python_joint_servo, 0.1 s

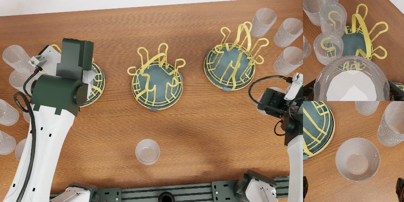R joints -26 59 41 -35 -1 0, 255 -366 165, 57 -25 -79, -42 -91 -2, 93. L joints -14 78 81 -63 -28 -54, 326 246 281, 54 34 -76, 69 -70 17, 68. Camera 15 32 903, 34 0 -94, -6 -100 -2
right.servo_j([-0.452, 1.027, 0.721, -0.612, -0.025, 0.001])
right.gripper.move(0.093)
left.servo_j([-0.252, 1.361, 1.411, -1.102, -0.488, -0.949])
left.gripper.move(0.068)

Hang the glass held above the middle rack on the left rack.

right.servo_j([-0.459, 1.047, 0.683, -0.608, -0.006, -0.013])
left.servo_j([-0.251, 1.368, 1.409, -1.113, -0.514, -0.966])
left.gripper.move(0.027)
